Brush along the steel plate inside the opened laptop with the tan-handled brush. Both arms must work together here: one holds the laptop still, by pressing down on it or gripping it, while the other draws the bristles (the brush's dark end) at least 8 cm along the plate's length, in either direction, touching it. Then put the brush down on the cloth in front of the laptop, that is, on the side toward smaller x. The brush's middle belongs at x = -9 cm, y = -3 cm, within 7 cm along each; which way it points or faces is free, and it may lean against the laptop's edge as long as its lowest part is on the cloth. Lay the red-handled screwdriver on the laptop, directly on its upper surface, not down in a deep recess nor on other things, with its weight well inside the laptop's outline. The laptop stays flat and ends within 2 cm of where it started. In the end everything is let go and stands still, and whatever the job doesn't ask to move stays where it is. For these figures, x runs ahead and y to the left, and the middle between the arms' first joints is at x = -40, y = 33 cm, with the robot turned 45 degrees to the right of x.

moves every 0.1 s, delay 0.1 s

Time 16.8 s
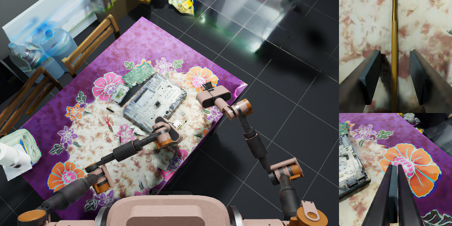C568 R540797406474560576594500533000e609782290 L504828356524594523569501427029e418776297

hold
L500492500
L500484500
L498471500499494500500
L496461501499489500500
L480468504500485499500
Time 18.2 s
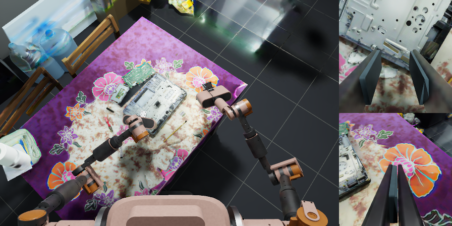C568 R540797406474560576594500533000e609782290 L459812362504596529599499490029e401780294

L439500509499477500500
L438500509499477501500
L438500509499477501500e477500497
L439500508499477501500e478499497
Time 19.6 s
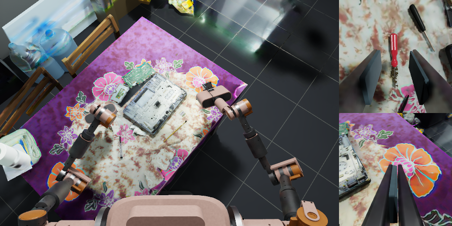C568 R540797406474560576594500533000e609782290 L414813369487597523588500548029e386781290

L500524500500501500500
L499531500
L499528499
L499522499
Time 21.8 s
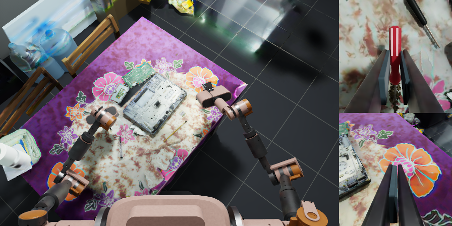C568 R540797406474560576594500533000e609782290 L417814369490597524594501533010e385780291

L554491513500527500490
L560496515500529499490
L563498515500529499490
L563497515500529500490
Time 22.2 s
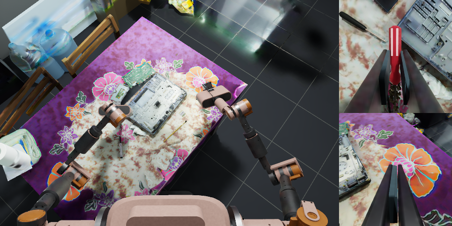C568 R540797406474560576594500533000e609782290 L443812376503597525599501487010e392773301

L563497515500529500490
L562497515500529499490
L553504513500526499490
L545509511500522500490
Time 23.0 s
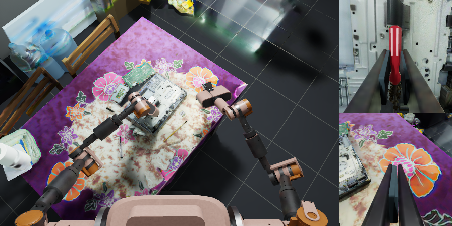C568 R540797406474560576594500533000e609782290 L472821382515597520579500439010e403764311

L500503501
hold
hold
hold
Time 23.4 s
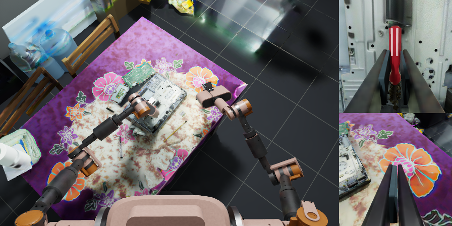C568 R540797406474560576594500533000e609782290 L472821382516597520579500439010e402764311

hold
L500499500500500500520
L500500500500500500520
L500500500500500500510
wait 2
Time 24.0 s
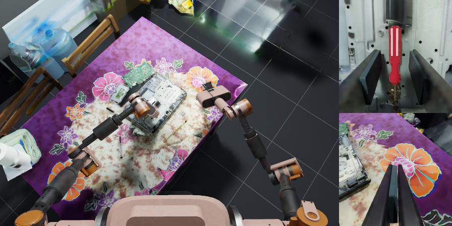C568 R540797406474560576594500533000e609782290 L472821382516597520579500439029e402764311

hold
L500492500
L500485500
L498473496
L494465492
L484466481
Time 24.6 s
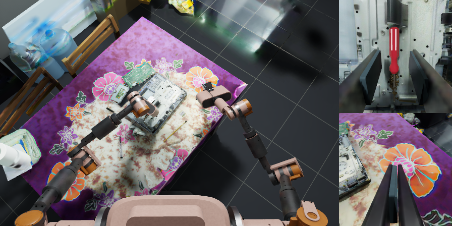C568 R540797406474560576594500533000e609782290 L471812380515597520579500439029e399763311

L476471470
L470476464
L470477462
L476483470
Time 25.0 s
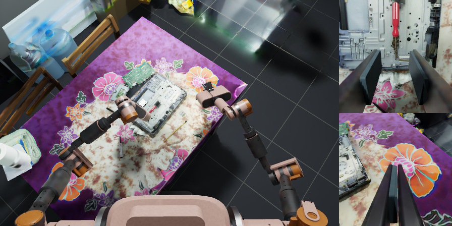C568 R540797406474560576594500533000e609782290 L460800367515597521580500439029e391765309

L484488479
L492494490
L497498497
hold
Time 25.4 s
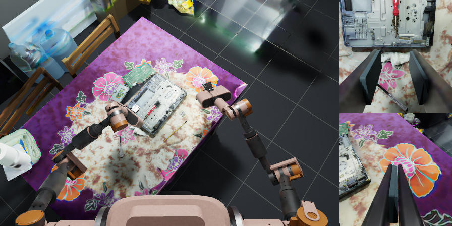C568 R540797406474560576594500533000e609782290 L456797362515597521579501439029e386767307

hold
hold
hold
hold
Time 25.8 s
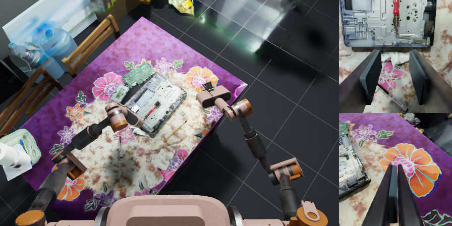C568 R540797406474560576594500533000e609782290 L456797362515597521579501439029e386767307

hold
hold
hold
hold
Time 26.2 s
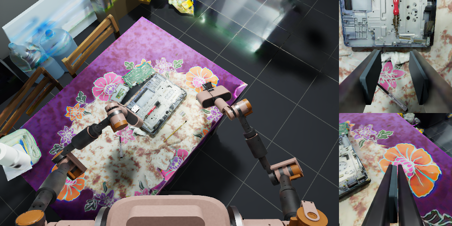C568 R540797406474560576594500533000e609782290 L456797362515597521579501439029e386767307

hold
hold
hold
hold
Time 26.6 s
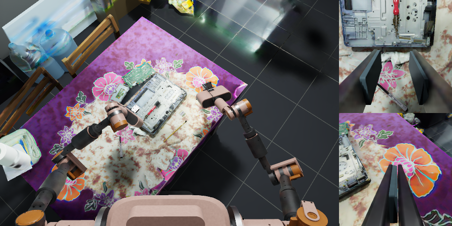C568 R540797406474560576594500533000e609782290 L456797362515597521579501439029e386767307

done
